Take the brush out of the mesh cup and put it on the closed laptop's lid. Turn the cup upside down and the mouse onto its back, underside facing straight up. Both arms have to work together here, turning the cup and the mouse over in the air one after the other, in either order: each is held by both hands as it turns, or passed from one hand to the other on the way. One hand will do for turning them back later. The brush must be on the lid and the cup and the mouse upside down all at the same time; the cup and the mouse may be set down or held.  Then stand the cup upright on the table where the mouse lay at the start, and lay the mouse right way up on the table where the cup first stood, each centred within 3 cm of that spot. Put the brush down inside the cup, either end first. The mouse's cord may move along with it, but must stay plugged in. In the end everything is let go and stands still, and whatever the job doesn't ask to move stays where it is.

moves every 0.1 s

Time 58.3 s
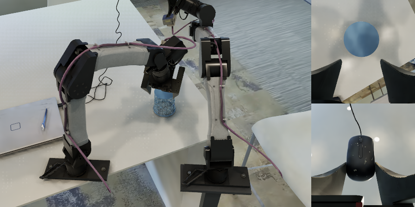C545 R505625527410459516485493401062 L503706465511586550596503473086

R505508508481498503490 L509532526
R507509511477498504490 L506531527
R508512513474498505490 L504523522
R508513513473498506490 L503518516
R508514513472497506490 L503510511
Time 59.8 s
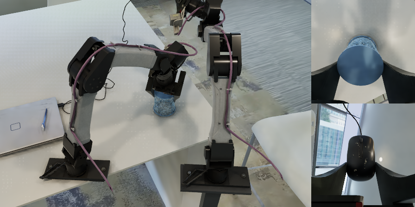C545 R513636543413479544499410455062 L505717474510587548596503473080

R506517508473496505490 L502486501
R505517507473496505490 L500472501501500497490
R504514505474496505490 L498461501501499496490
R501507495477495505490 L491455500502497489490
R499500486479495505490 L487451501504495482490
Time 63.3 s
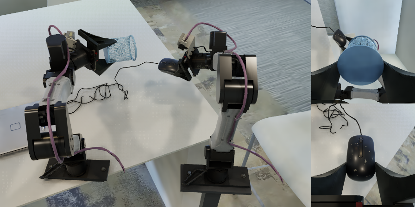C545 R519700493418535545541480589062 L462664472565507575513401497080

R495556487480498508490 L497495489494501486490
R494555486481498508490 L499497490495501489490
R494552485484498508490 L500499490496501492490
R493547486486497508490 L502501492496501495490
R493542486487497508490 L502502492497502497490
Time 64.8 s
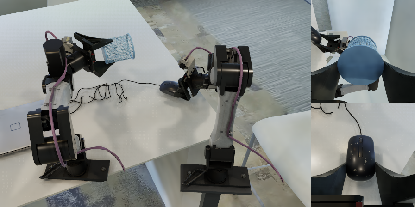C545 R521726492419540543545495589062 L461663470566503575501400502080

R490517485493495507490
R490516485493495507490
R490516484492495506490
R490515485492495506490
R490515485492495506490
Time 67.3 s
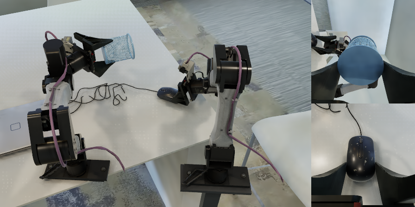C545 R518731488415538537541504591074 L461663470566503575501400502080

R500496500500500500522
R500496500
R500491499
R500486499
R500471501
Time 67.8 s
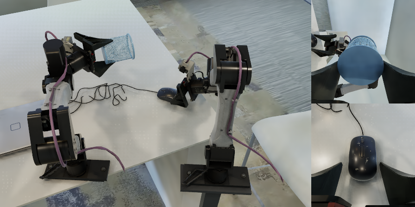C545 R518731487415539535541507591086 L461663470566503575501400502080

R500458504504500500500
R500448505505500500500
R500446504505500500500
R498448503502500501500
R497452502499500502500
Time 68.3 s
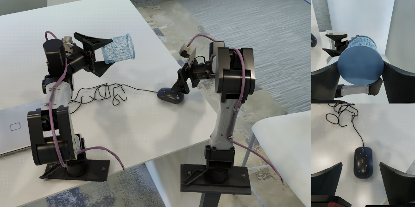C545 R518712487415539535541508591086 L461663470566503575501400502080

R493457500493501506500
R489462498488501509500
R484464495483501512500
R482465493480501513500
R481467492478501514500
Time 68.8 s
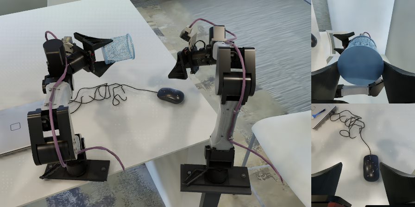C545 R514697487412536530541528587086 L461663470566503575501400502080

R482470492477501515500
R481472492475501515460
R481474492473500515460
R481474492473500515471
R482473492473501515492
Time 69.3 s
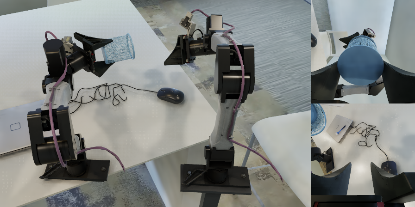C545 R507686484407527523535556575042 L461663470566503575501400502080

R482473491472501515500
R482472492472500515500
R482471493472500515500
R483471493471500515500
R483471491469500514500
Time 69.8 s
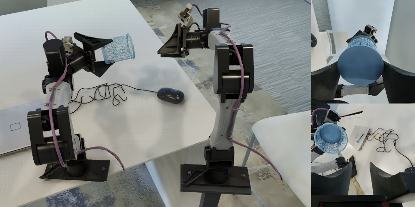C545 R500674483403516518523579557040 L461663470566503575501400502080

R483472489467500514500
R483473487466500514500
R484476484463500514500
R485475482460500513500
R485473483460500513500
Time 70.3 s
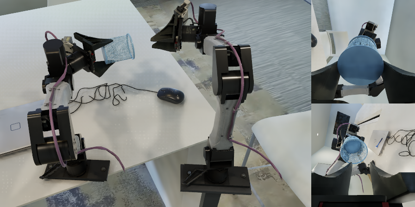C545 R493662481401502515507593535040 L461663470566503575501400502080

R486474485461500512500
R486476487461500512500
R490482491467501509500
R493487495472502507500
R496494498481503505500
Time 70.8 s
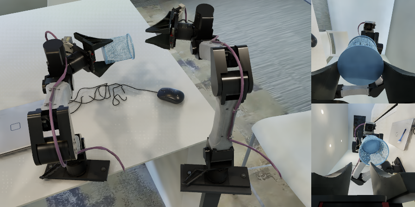C545 R489652477401494512495600504040 L461663470566503575501400502080

R498498499488504503500
R498501500492504502500
R499501500495503501500
R499501500497503501500
R499501499497503501500
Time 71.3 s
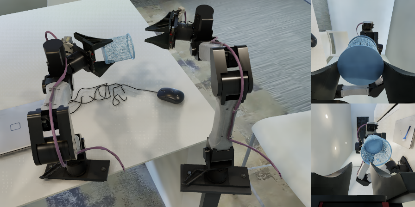C545 R489652477401494513493600496040 L461663470566503575501400502080

R499501499498503501500
hold
hold
hold
hold
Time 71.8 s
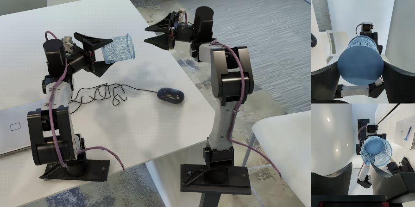C545 R488652476402493516492600495040 L461663470566503575501400502080

hold
hold
R493499499
R487499499501499499500
R476498498
R469496498503499498500
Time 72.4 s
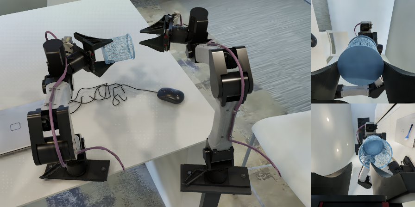C545 R483653475401495514494599491040 L461663470566503575501400502080

R466493497504500499500
R466490497507501500500
R475491500506503500500
R482492502505503500500
R491491505505503500500
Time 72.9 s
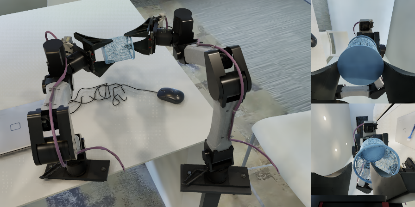C545 R472654471401496513495600492040 L461663470566503575501400502080

R496490505505502500500
R499490505504501501500
R499489504504501501500
R499489504504500501500
R499490503504500501500
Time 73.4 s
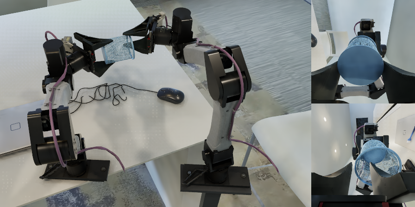C545 R471653472401496514495600494040 L461663470566503575501400502080

R500493503503500500460
R500498502502500500460
R500500502501500500482
R500500501498500500489
R500500501498500500489
R500500501498500500489
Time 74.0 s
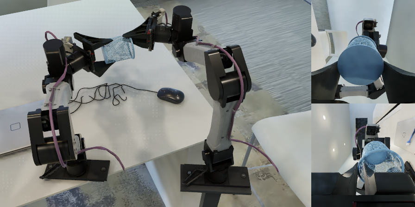C545 R471651472401495514495600498011 L461663470566503575500400503080

L500501500501500501514
L500501500501500501507
L500501500501500501506
hold
hold
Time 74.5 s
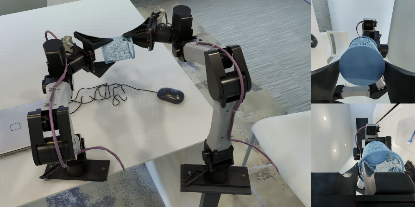C545 R471651472401495514495600495011 L461663470566502575502400501086

hold
L498500497
L496500494
L492500485
L487500478
L484501473498503500500
L484502470498505501500
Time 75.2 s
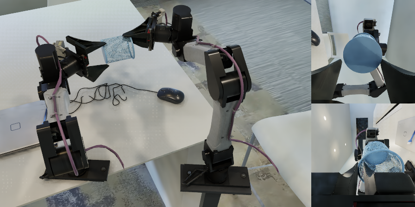C545 R471651472401495514495600496011 L456663465563503578502400502086

R499504498501500497490 L482508475495509506500
R498507496502500495490 L482513480494513511500
R496513490506500490490 L480509488499517518460
R494515484511500485490 L476506494509520526460
R493514478517499482490 L472509499514521531460
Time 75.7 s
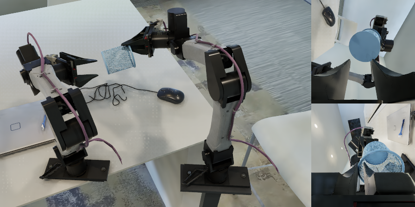C545 R469661470402513514511598483011 L447672457571527565504406535043

R493508476524498482490 L466516502513522533478
R493508478527498481490 L461522505511522535487
R493512479525498480490 L458529506509522537500
R494516482523498479490 L459533504506521535500
R495517484522498479490 L462531501500519531500
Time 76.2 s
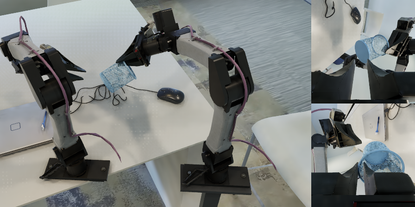C545 R466671461410541513541591498011 L434680459572552546542414530026

R495518484521499478490 L463529501494516527500
R496517484519499478490 L463529501491514525500
R496517485518499478490 L464528500489513524500
R497517487517500478490 L464527499487513523500
R497518487516500478490 L465526499486513522500
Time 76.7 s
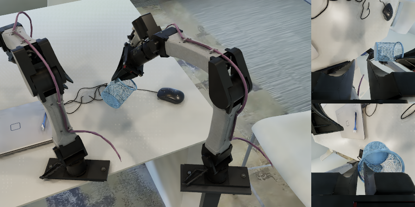C545 R463682451426565517567573513011 L420691459559576526571435528026

R497521488515501477490 L465526500485512522500
R497523490514501477490 L465526499485512522500
R497527491513502476490 L464525500485512522500
R498531491512502475490 L463525501486512523500
R498531491512503475490 L462525502486512523500
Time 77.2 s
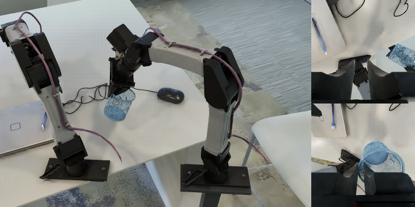C545 R461690444446580524584550523011 L409700459542591503587458526026

R498528491512503475490 L462525502486512523500
R498527492512504476490 L461524502486511523500
R497527494512504478490 L462523502486511523500
R498528495511504480490 L462522502486511523500
R500528498509504485490 L469516502489508519500
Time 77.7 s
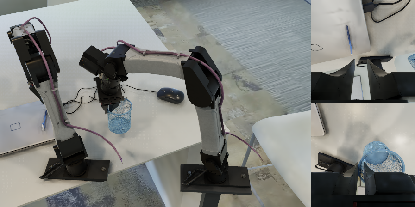C545 R458703436475591534595516528011 L396711460514597480598489514026

R502526501507504490490 L476509502492506514500
R504521503506504494490 L482504503495504510500
R504520503504503496490 L488502505498502507500
R507523501502502496490 L492501506499501505500
R509525499501501495490 L495500506500500503500
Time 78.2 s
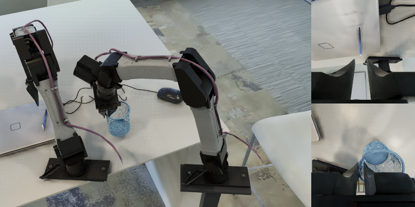C545 R457708437479590539596511527011 L392713459505596474599498510026

R509524498500501495490 L496500506
R508522498500501496490 L497500506
R508521498500501496490 L497500506
R509520498500501496490 L498500505
R509519498500501496490 L499500503
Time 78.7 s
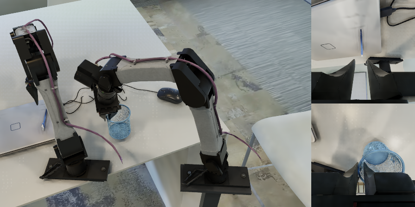C545 R457712437480590539596510526011 L391713460503597474600499510026

R509518498500501496490
R509516498500501496490
R509515498500501496490
R508513498500501496490
R508513498500501496490
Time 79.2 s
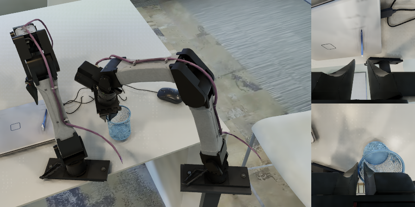C545 R457713437480590539596510526011 L391713461503597475599500510026

R508513498500500496490
R508512498501500497490
R506510498
R504505499
hold
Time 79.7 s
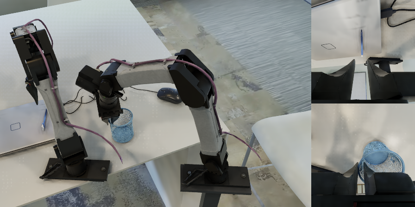C545 R459716437482590539596507526011 L391713461503597474599500510026

hold
hold
hold
hold
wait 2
R500497500500500500529 L500506500
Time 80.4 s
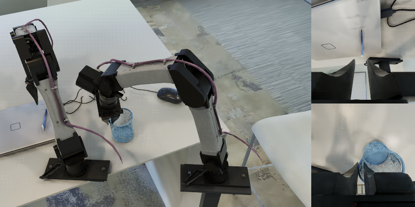C545 R459717437483590540596507526014 L391713461503597475599500510026

R500495499500500500529 L500512500
R500495500500500500523 L502523499
R499495500 L504532494497501499500
R499491500 L506536491495500498500
R499486500 L506534489495500498500
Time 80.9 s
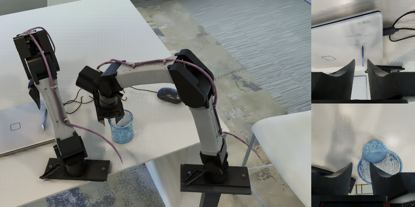C545 R460717436484590540596506526039 L390723463501597477600501510026

R498474500 L505526490496500498500
R494461502 L504518490496500498500
R496455503501500504500 L504510491497500499500
R500454504501500505500 L504507491
R513459505501500505500 L504504491497500499500
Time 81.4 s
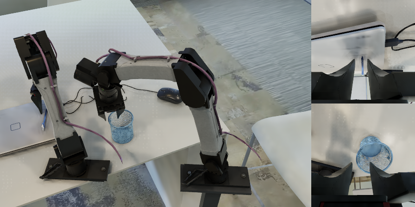C545 R462708436487591538596503526039 L391728463502597476600501510026

R521461506502500506500 L504504491497500499500
R531464508501499505500 L504504491
R540473506 L504504491
R543481504 L504504491497500499473
R542483502 L504503491498500498473
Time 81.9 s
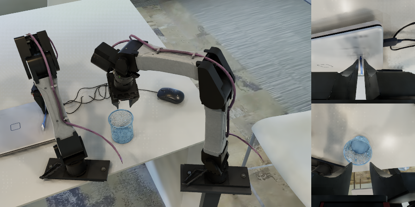C545 R474697439484590541597506525039 L392728462502597475600501510007

R542483502498498501540 L501503492498500499489
R541482502498497501540 L500503493
R542482501498497501530 L501503493
R541483501498497501508 L501503493
R541484500498496501505 L501498493
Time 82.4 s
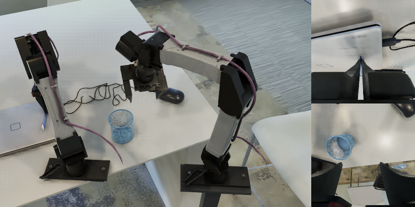C545 R489691442484589542597507523085 L392728462501597475600501509003

R540484500498496501500 L501492493
R540485499498496500500 L502477493
R539485499498496501500 L504463494501500499498
R526490497498495501500 L500466501505500501498
R522491497498495501500 L506462506513500503498
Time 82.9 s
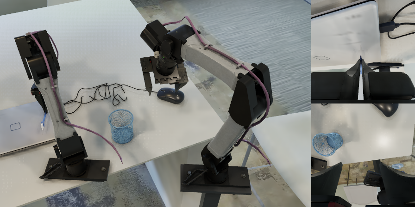C545 R505685444484589542597506523086 L393722459503596472600499509003

R523493496497495501500 L515458503516500503498
R522493496497496501500 L517461499514499502498
R516493495498496501500 L527465497515500500498
R511494495498496502500 L534470494516499499498
R509495496498496502500 L536472493517499499498
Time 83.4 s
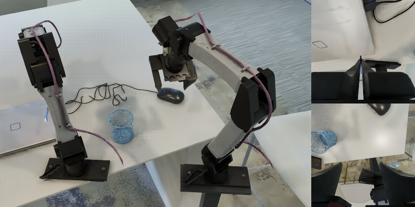C545 R513684445485590541597506524086 L401709458498599489600503508003

R506495495498497502500 L536469496519499499498
R503496494498497502500 L537469495520499499498
R501496494498498502500 L536472495518499498498
R501496495499498502500 L537471494518499498498
R501496495499498502500 L537471494518498498498
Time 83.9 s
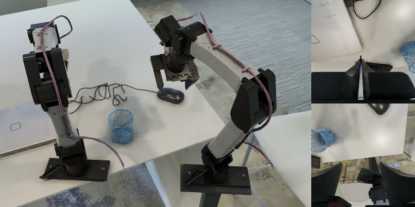C545 R514684445484590540597506525086 L413698455495599512600504507003

R501496495499498502500 L536473493517498498498
R501496496 L536473493518498498498
R500497498 L536473492518498498498
R499497500 L534474492517498498498
R499498500 L533475491518497499498
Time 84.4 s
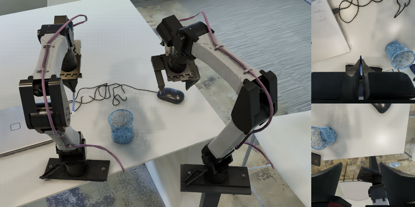C545 R514683443482590539596507527086 L427689453496594534600503505003

R500498501 L534477491518496500498
R500498501 L526482491515495500498
R500498501 L525486491516494500498
R500498501 L527490491518493501498
R500498501 L531492489520493501498
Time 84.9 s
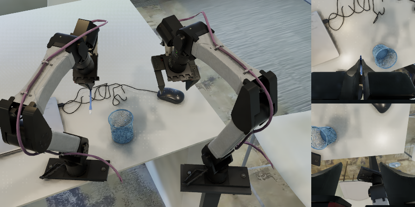C545 R514683443482590539596507527086 L442683450498584554600502501003

R500498501 L529491491522491501498
R500498501 L524492494522489501498
L519492497522488500498
L511491501520487499498
L507491503518488499498
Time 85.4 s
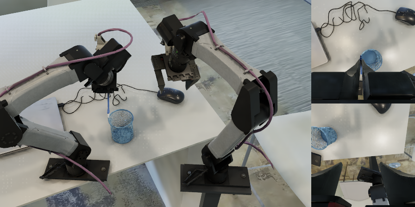C545 R514683444482590539596507527086 L459681445498567574600503500003

L505491504516489499498
L504494502513491500498
L502495502511493500498
L501495502510494500498
L499495502508495501498
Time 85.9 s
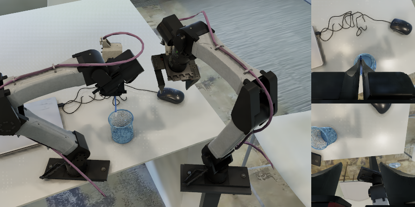C545 R514683444482590539596507527086 L463680444494558581600503506003

L499496502507496501498
L500495501507497500498
L501495500507498500498
L499495501506498501498
L496496502505497501498
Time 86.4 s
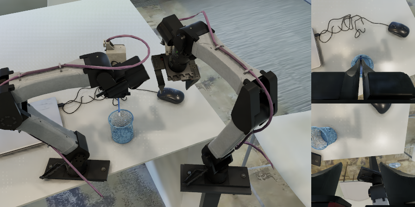C545 R514683444482590539596507527086 L466680444493554584600503506003

L495496502504497501498
L495496502503498500498
L495496502503499500498
L495496501
L495496501
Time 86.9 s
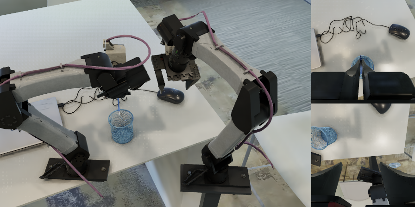C545 R514683444482590539596507527086 L465680444491551585600503508003

L496497500
L497499500
hold
hold
hold
